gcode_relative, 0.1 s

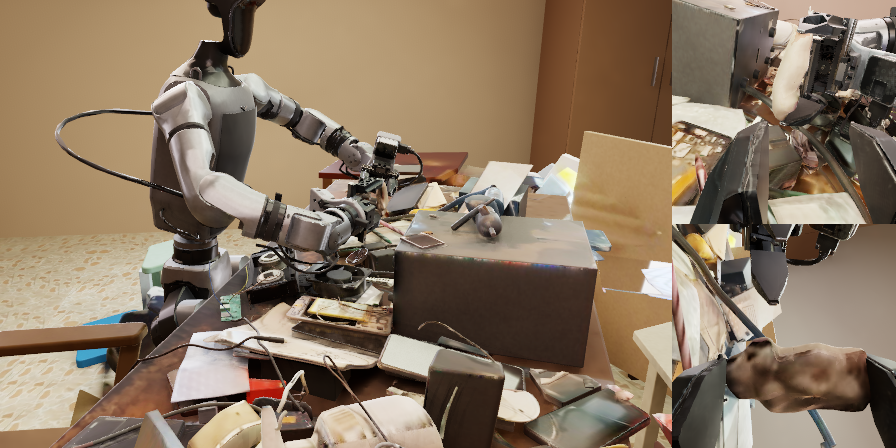R 310 -21 124, 35 94 6, 9 -10 99, 64. L 296 50 124, 15 -99 -2, -96 -15 23, 41. Camera 480 -1065 443, -22 92 -33, 97 23 0

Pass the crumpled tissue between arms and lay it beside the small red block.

T1 G91 G1 X-0.2 Y1.9 Z0.2 A-0.1 B-0.8 C0.6 S23.5
T2 G91 G1 X1.1 Y-1.5 Z0.1 A-0.3 B0.3 C0.3 S41.6
